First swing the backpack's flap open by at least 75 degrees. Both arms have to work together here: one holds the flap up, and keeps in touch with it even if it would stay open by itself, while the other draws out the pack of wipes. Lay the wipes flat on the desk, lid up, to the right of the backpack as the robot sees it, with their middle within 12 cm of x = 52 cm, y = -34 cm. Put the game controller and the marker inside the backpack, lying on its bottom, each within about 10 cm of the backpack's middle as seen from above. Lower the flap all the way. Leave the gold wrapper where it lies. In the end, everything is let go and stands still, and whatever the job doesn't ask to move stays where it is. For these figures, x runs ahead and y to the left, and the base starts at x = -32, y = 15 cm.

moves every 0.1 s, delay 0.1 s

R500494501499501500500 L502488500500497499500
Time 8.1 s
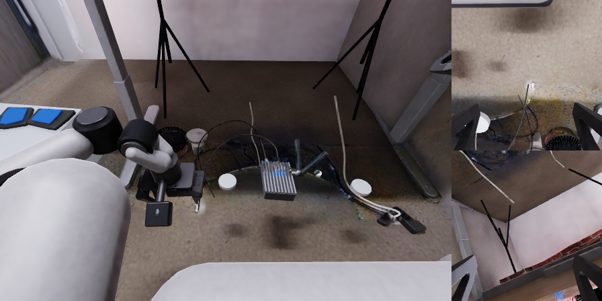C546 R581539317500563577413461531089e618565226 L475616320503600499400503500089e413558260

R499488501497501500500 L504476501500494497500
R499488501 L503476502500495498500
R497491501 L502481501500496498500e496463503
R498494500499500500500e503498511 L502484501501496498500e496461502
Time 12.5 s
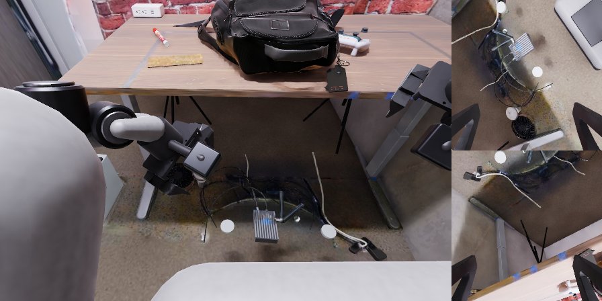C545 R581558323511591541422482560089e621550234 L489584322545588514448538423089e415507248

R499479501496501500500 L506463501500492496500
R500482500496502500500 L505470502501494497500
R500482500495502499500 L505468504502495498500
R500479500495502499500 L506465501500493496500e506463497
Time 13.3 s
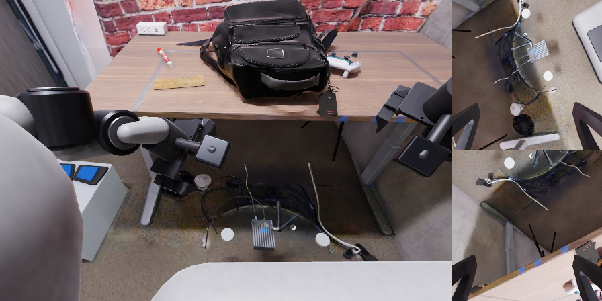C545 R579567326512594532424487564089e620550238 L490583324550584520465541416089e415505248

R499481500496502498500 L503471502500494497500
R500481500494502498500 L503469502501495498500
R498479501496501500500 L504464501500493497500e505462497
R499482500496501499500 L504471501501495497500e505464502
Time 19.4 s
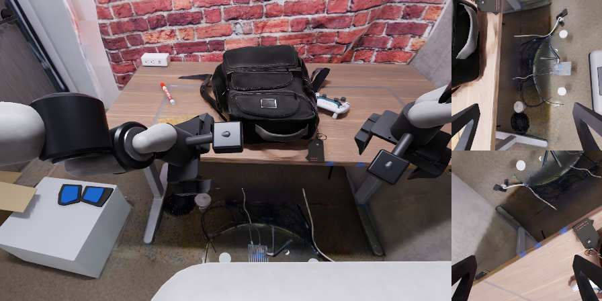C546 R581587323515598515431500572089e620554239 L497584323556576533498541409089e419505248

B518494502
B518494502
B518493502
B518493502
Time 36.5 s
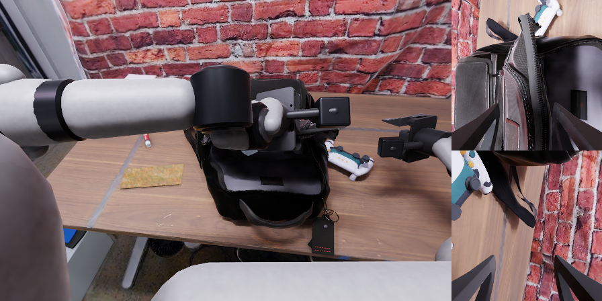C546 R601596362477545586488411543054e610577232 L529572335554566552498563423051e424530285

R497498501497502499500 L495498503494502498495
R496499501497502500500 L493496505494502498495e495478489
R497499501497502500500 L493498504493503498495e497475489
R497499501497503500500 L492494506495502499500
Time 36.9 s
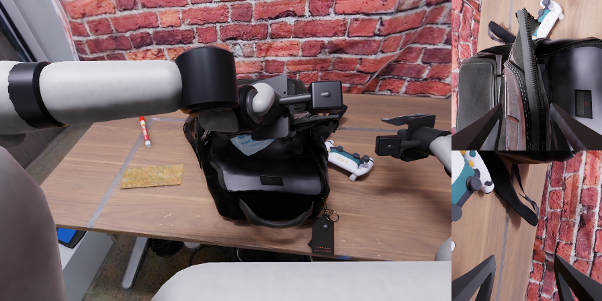C546 R600596362480547586489412546054e610577232 L527568337558566549498560420044e422525282

R495498501497502500500 L493495506494502499500
R497498501 L496499502494502499500
R497499502497502500500 L496499503494502498495e500486493
R495499502495504500500 L496499503493503498495e500484492
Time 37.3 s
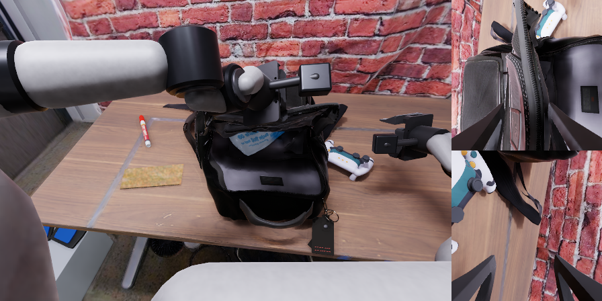C546 R600597362484550585491414550054e610577232 L525565341561566544498557418039e421519279

R492498502495503500500 L492496507494502499495
R493497502495503500500 L493497506493502498500
R494498502495504500500 L493498507493502497500
R493497502495503500500 L493498506493503497500
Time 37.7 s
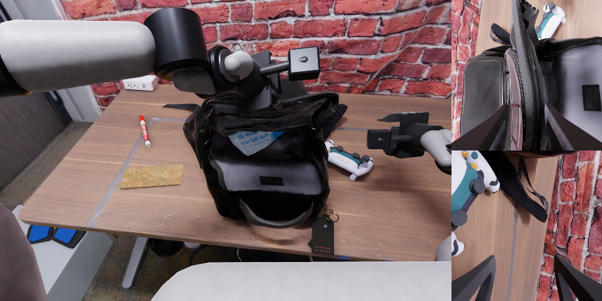C546 R598597363489556582495417556054e611577233 L522562346563566540498554416035e421516277

R495498502496502500500 L495502503493502498500e500494497
R495498502496502500500 L496502504493502498495e501495499
R494499501496503500500 L496500505493503498495
R493497501495503499500 L496498506493503497500
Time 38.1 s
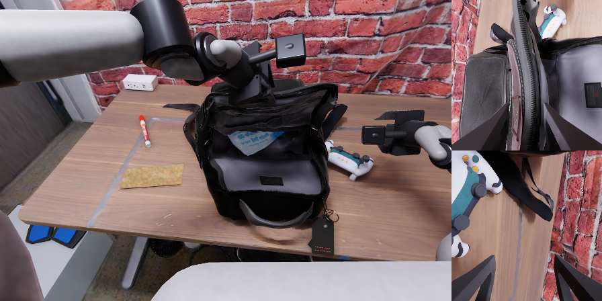C546 R597597363492559580497420559054e612575235 L519561349565566536498550413031e420515276

R493497502495503499500e507487510 L496499506492503497500
R493497503495503499500 L496501505492503497500
R493498502495503500500 L495500507492502497500
R494498501496502500500 L499502502493503497500
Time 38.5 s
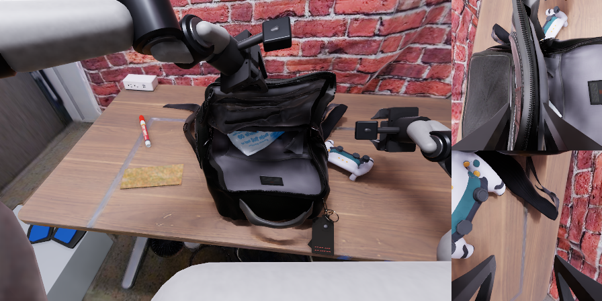C546 R595597364497564576500423564054e613572238 L516558354568566532498545411030e420515276

R495497501496502500500 L500502503494503497500
R494498501495503499500 L500503504492503497500
R493497502495503499500 L498502507492503497500
R493496502495503499500 L499501506492503496500
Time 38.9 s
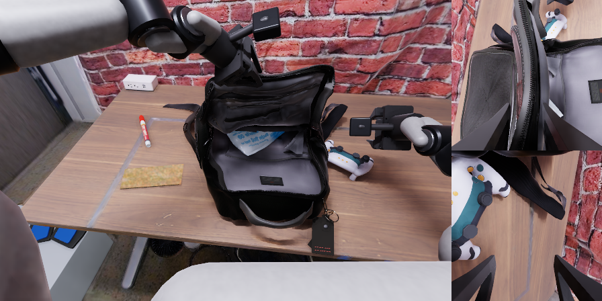C546 R592598364500569572503428569054e615569242 L513557359570566527498539408030e421517278

R495496502495504499500 L500502505492504496500
R494495502496504499500 L500502506492504496500
R496494502497502499500 L501502503493503497500
R495494502497501499500 L502503503493503497495
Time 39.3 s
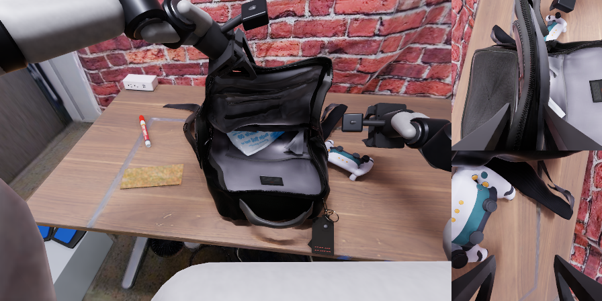C546 R590598365504573568507432573054e617564247 L511556364573565522498534406030e422519281

R494497501496502500500 L503502504493503497495
R491496500496503499500 L501502507492503496500
R492493502496503499500e502481516 L502503507491504496500
R491492502496502499500 L502503508492503496500
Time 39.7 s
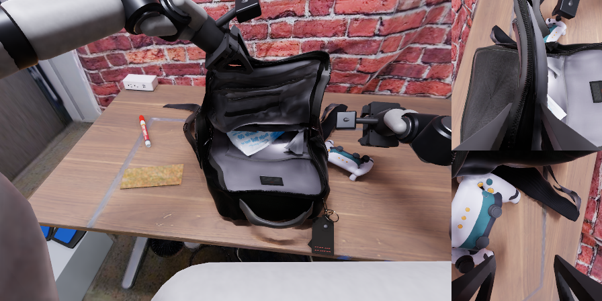C546 R587599364506578563510437577054e617560252 L509556369575564516498527404025e424520284

R494491503497503499500 L503503507492503496500
R495493502498502499500 L504502503493504497500
R491494502498501500500 L504503502493504497495
R489495500497501500500 L505503502493504497495
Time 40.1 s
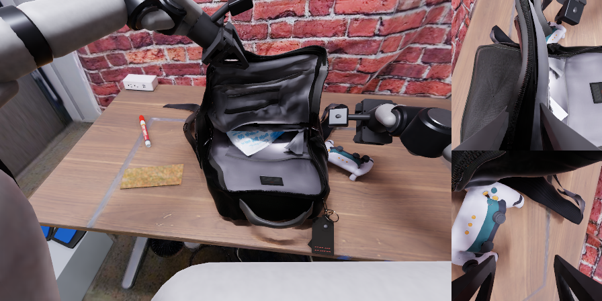C546 R584598364509580560511440579054e617557256 L508556373577562512498521402024e426522287

R486495500497501501500 L504504504493503497495
R487493501498501500500 L504504504493503497500
R486495500497501500500e496493512 L504504504493503497500
R487495500497501501500e496492512 L504504504493503497500
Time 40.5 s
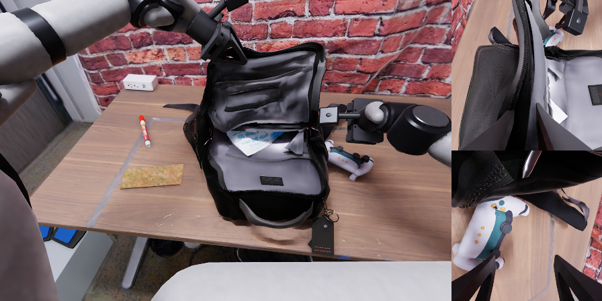C546 R578598363509583556511444582054e615557260 L507555377579561508498515401018e429524290

R488493502498501500500 L504504504494503498500
R488494501 L505505501495503498495
R485497499498500501500 L506504498495503498495
R486496499497500501500 L506504498495503499495
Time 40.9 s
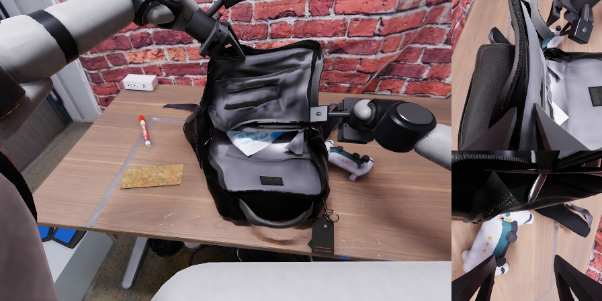C546 R573598363509584553512446583054e614556264 L507556380580560505498511401015e432526293

R486496500 L505504498495503499495
R486496500498500500500 L505503498495503499500
R486497499497500501500e495490512 L505504498495502499500
R487495500e495489512 L505504499496502499500
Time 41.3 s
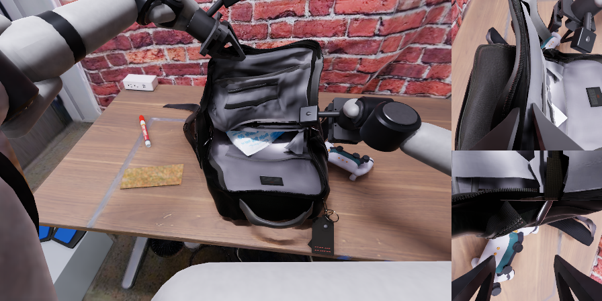C546 R566599362508587549512451586054e611556268 L507556382581559502497507400011e435526295

R490493501499501500500 L505504498496502499500
R488495501 L505503497497502499500
R487498499500499500500 L505503496497502499500
R485497499 L505504496497502499500
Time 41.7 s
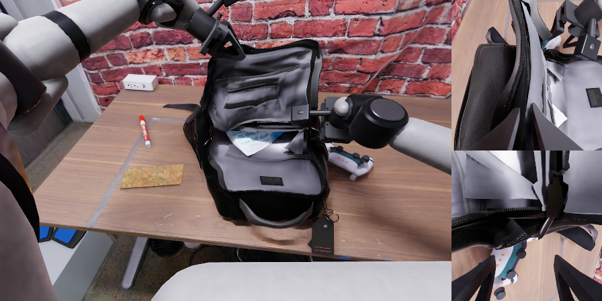C546 R561598362508587548512451586054e609554272 L507556383581559501497506400011e436526296

R486497499 L505504496497502499500
R484497499 L505503496497502499500
R486497499501499500500 L505502496498502499500
R486498499e495493508 L504501497
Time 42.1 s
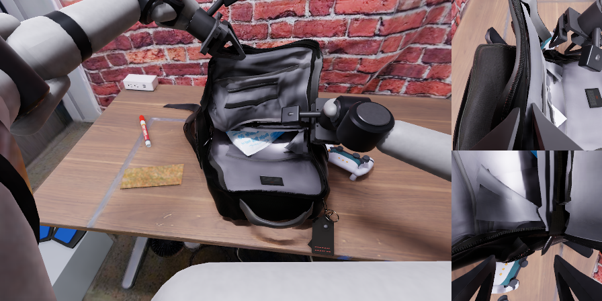C546 R556598361507587549511450586054e607555274 L507556383581559500496505400011e436526296

R489497499e496491508 L503502498
R488495501502499500500 L502502498
R487496501 L501501499
R486499499502499500500 L501501499
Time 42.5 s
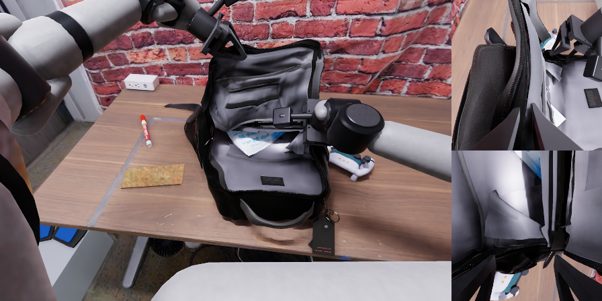C546 R550598360506586550510449586054e605554277 L507556383581559499496505400010e437527297

R486498500503499499500 L501502499
R486497500504498499500 L501502499
R486497500503498500500 L501502499
R486496500503499500500 L501502499
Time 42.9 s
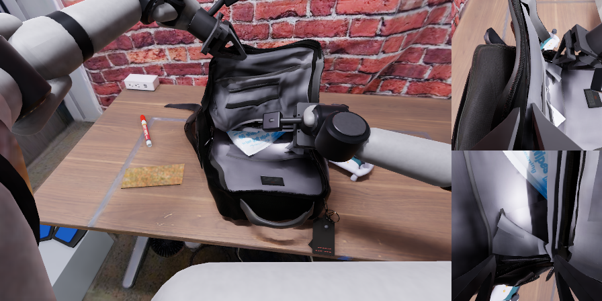C546 R544599359505585553507447584054e603555279 L507556383581559499496504400010e437527297

R488496500 L501502499
R489497499504499500500 L501502499
R489497498505498499500 L501502499
R487500495505497500500 L501502499
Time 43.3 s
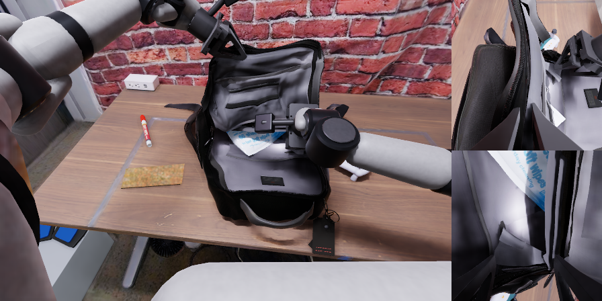C546 R540599359505582557506443582054e601556281 L507556383581559499496504400010e437527297

R488498496505497500500 L501502499
R490498496504498500500 L501502499
R490500495503498500500 L501502499
R492497496505498500495 L501502499
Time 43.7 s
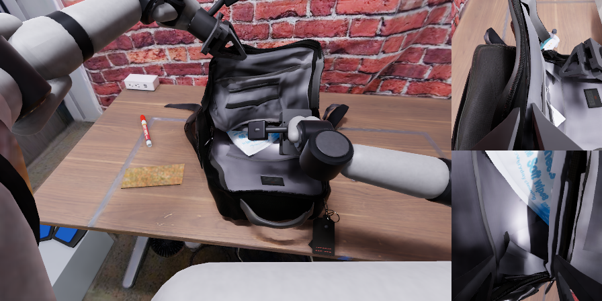C546 R535599357503579562502438578054e600558281 L507556383581558499496504400010e437527297

R494498494505498500495
R496501492504498501500 L501502499
R498501493504498501500
R498501494504498500500 L501502499
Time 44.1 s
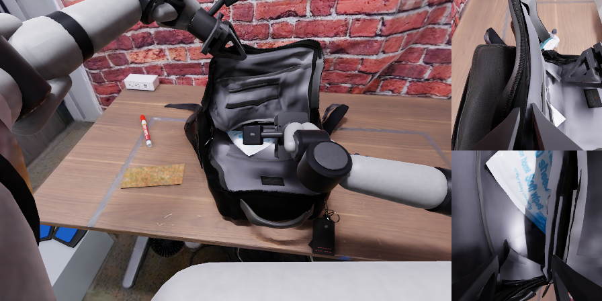C546 R532598355499573568501432573049e600560279 L507556383581558499496504400010e437527297

R498502494503498499500
R498501494503498499500 L501502499
R499500496503498500500 L501502499
R499501495503498500500 L501502499
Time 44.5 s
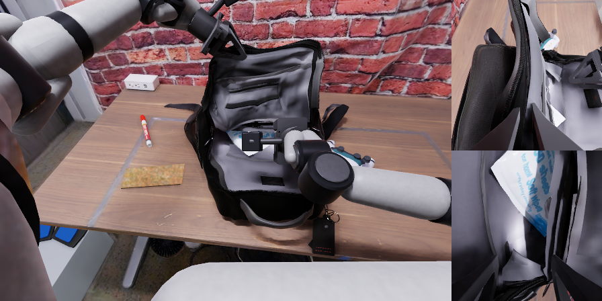C546 R531599353498569572498428569049e600562277 L507556383581558499496504400010e437527297

R499501495
R499500495503499499500
R499499495503498500500
R499500495503498500500
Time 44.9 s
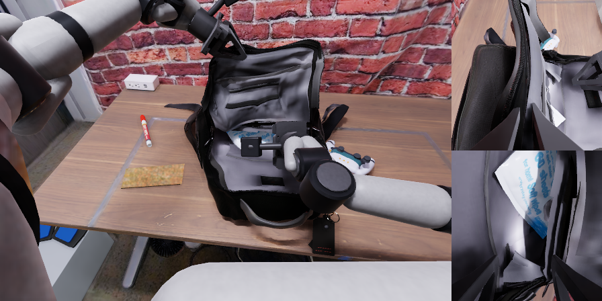C546 R530599351496566575497425566049e601563276 L507556383581558499496504400010e437527297

R500501495503499500500
R499500496503499500500
R498502495502498499500
R499501496
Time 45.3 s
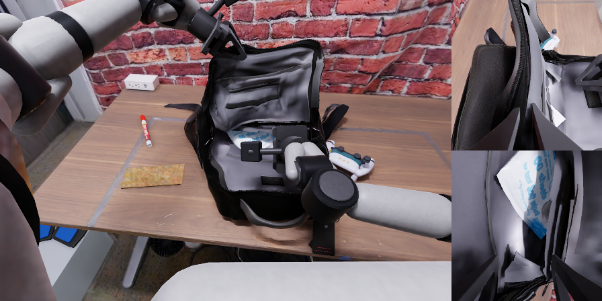C546 R529599350495563577496422563049e602564274 L507556383581558499496504400010e437527297

R501500498
hold
hold
hold
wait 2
